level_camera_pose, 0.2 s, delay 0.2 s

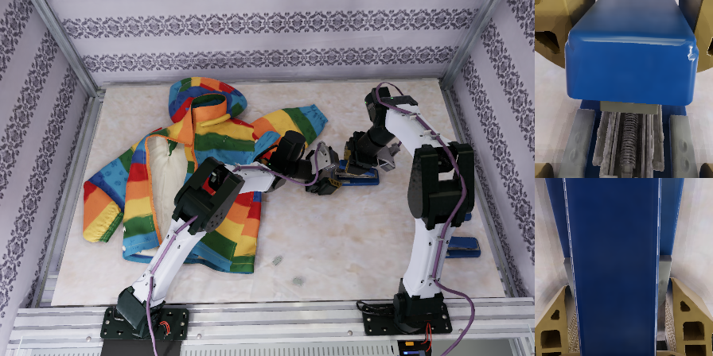R 207 888 543, -38 93 -3, 0 -3 -100, 25. L 182 942 543, 92 38 5, 6 -1 -100, 59. Camera 953, -1 87 49, 100 1 0
R552722386462593497500497400025 L546735386592538505506499400059

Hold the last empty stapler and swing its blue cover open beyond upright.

R569713385464593499500499400021 L545736385592539504505499400045
